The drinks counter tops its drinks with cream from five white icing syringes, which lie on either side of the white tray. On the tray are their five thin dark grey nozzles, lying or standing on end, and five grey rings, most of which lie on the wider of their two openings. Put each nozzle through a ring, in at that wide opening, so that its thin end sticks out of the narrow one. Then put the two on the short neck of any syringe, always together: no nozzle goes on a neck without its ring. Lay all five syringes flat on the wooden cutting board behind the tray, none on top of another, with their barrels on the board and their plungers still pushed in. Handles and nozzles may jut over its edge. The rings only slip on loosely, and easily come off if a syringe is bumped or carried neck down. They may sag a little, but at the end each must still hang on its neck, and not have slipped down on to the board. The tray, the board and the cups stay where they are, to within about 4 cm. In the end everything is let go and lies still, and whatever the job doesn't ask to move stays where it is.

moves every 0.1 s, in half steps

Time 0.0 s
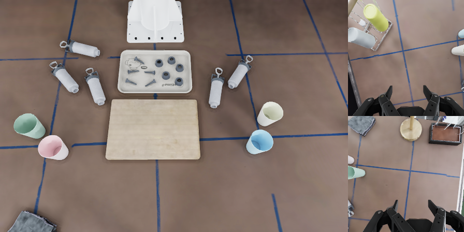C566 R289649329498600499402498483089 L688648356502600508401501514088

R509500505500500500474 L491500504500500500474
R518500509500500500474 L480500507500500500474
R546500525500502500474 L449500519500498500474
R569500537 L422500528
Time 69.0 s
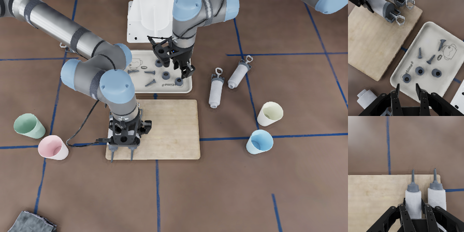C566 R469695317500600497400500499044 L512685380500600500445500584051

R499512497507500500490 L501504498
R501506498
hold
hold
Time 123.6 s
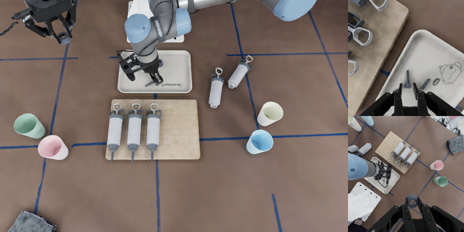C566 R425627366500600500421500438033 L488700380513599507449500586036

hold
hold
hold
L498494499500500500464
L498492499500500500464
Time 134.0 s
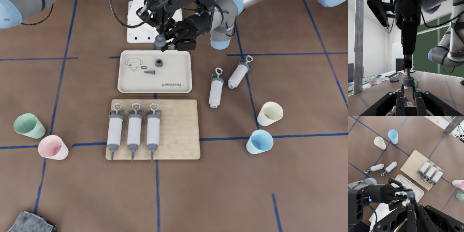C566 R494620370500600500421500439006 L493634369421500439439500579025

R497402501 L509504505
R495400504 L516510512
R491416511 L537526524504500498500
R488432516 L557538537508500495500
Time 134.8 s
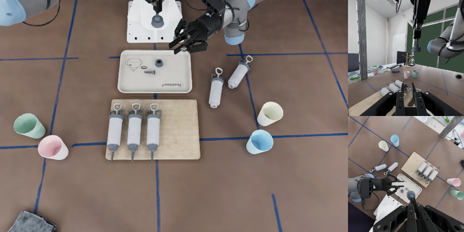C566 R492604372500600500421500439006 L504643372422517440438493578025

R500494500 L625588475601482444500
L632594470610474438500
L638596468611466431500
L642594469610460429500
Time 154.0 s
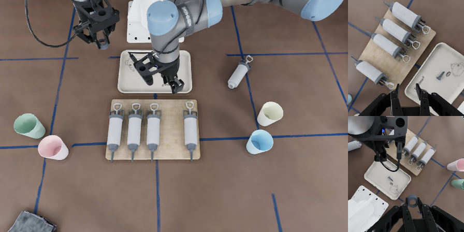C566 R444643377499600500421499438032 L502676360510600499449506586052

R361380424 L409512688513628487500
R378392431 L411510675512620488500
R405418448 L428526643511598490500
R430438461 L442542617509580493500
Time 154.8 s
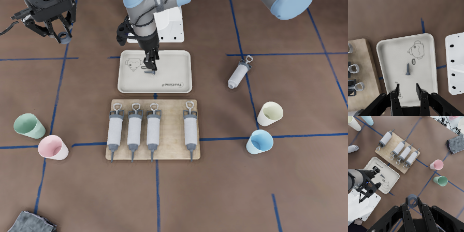C566 R424627367500600500421499438032 L488684389515599498515500599052

R497496498 L495514509
L498508503
L496502502
L496500502
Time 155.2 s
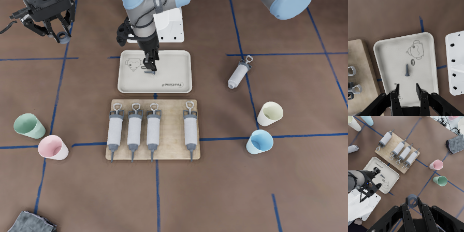C566 R424626366500600500421499438032 L488685389516599498517500599052

L497500501
L497500501
hold
hold
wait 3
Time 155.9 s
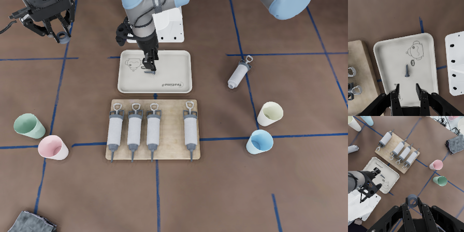C566 R424626366500600500421499438032 L487685390516599498517500599052

L502506501499496502485
L502514501499492502485
L502538501499490502485
L503562502500488500490
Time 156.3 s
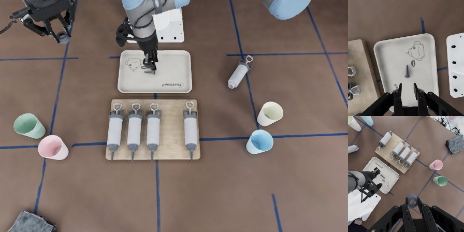C566 R424626366500600500421499438032 L487687390515599497514500599037

L503574502502492501500
L503580502
L503570502
L503558502
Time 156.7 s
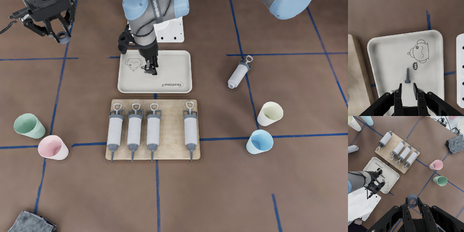C566 R424626366500600500421499438032 L487696390515599498512500599037

L503540502
L502526501
L502516501
L502508501
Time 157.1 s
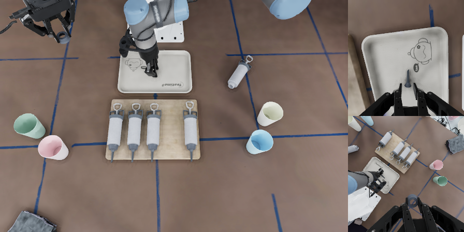C566 R424626366500600500421499438032 L487699390515599499511500599037

L502504501
hold
hold
hold
L502502501500500500464
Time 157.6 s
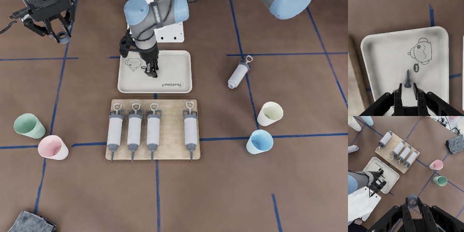C566 R424626366500600500421499438032 L487700390515599499511500599037

L502500501500500500464
L500500500500500500464
hold
L500498500500500500479
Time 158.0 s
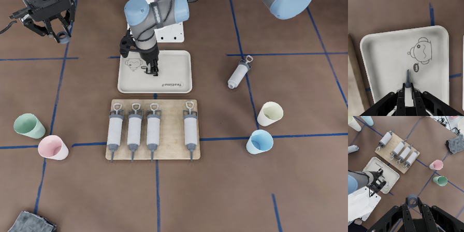C566 R424626366500600500421499438032 L487700390515599499511500599019

L500498500500500500481
L500488500500500500481
L500480500500500500481
L498450499
L498424499
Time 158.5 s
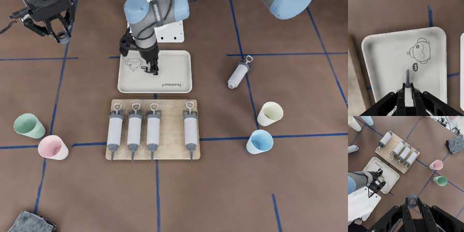C566 R424626366500600500421499438032 L487697390515599499511499599019

R509498501 L499388495495496504490
R520496502 L499362490489494510490
R547490507 L502356480475484530490
R574484512 L509360470462476547490
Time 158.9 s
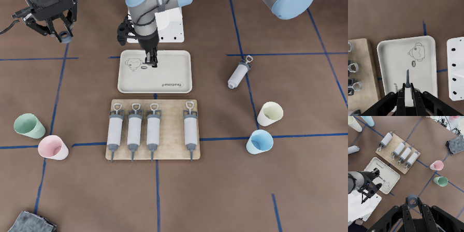C566 R427626367500600500421500438032 L487683389510599495509504600019

R614476519 L512370461452466569490
R646468525 L513378454444460585490
R677460531 L512380453445456600490
R700454536 L515380451446456610490
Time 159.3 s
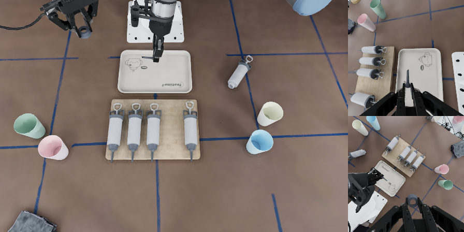C566 R443622369500600500421500438032 L488669384481594472489526596019

R713452537 L515380451451458617490
R719452536 L518378450456460620490
R714462524 L522378452461466624490
R707472512 L524378452466470627490
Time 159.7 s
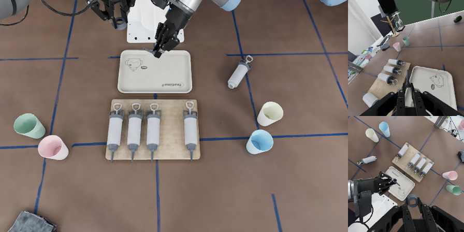C566 R469617373500600500421499438032 L489655378446568450459531586019

R683486498 L528386454471478627490
R663496486 L529388455473484626490
R625502482 L529400459477490617490
R593506481 L529410464481494605490
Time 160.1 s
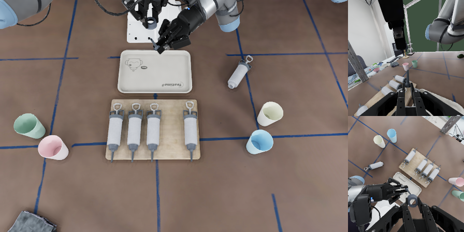C566 R488616371499600500421499438032 L491642373426529439441515579019

R559504487 L525428470485498584490
R535502493 L521446477489500561490
R518502497 L515466486492500540490
R510500499 L510480492496500523490
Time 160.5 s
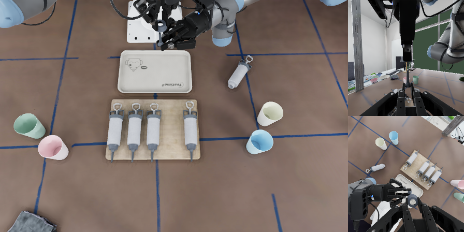C566 R494617370499600500421499439032 L493635370421503438438501579019

R505500499 L506488494497500512490
L503494495
L500496496
hold
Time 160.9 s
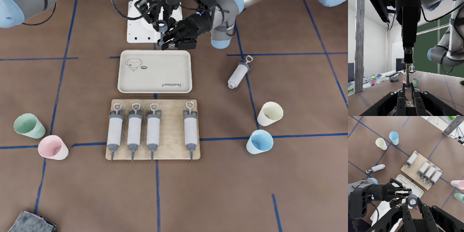C566 R494617370500600500421499438032 L494634370421500438438499579019

hold
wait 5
R499512502
R499522502
R498544503
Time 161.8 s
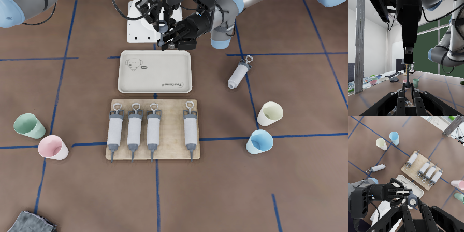C566 R495617370500600500421500438032 L493634369421499438438499579019

R496562502
R497572501
R497574501
R497566501
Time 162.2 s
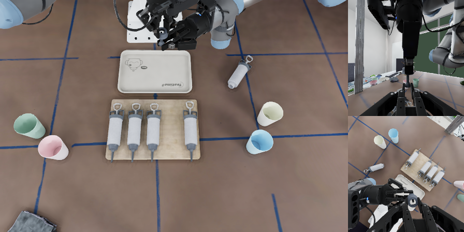C566 R495625370500600500421500438032 L494634369421499438438499579019

R497556501
R497540501
R497526501
R498516499
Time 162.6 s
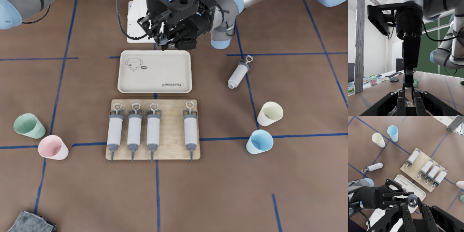C566 R494630371500600500421500438032 L494634369421499438438499579019

R498510499
R498506499
R498504499
hold
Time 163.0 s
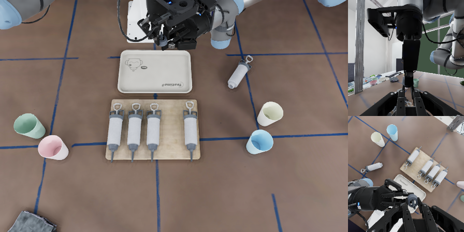C566 R494631370500600500421499438032 L494634369421499438438499579019

hold
hold
R500496500500500500514
R500496500500500500510
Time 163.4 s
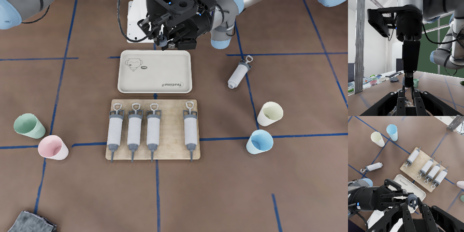C566 R494631370500600500421499438032 L494634369421499438438499579019

R500488500500500500510
R501480498500500500510
R501472498500500500510
R502464497
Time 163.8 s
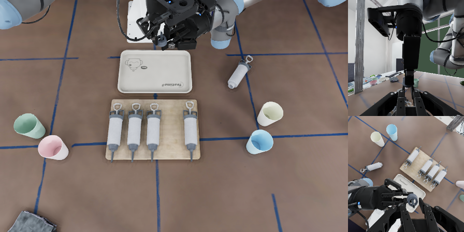C566 R494630370499600500421499439042 L494634369421499438438499579019

R502470497
R501478498
R501484498
R501490498
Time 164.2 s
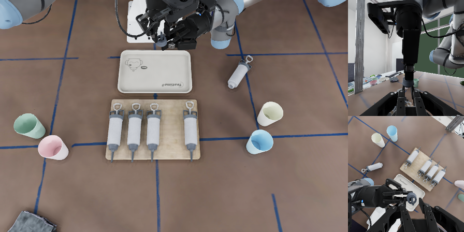C566 R494627370499600500421499439042 L494634369421499438438499579019

R501492498
R501494498
R503494499
hold
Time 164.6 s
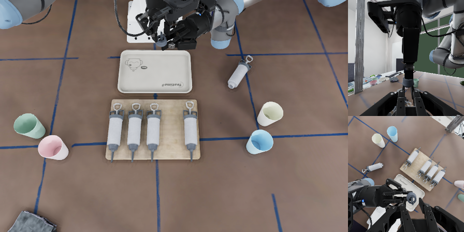C566 R494627370499600500421499439042 L494634369421499438438499579019

hold
hold
hold
hold
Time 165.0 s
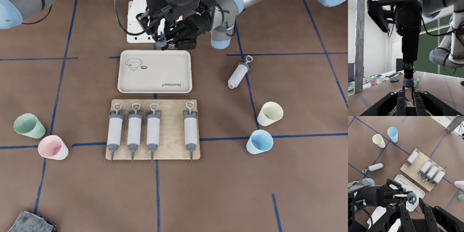C566 R494626370499600500421499439042 L493634369421499438438499579019

R498502499500500500460
R498500499500500500460
R498502499500500500460
hold
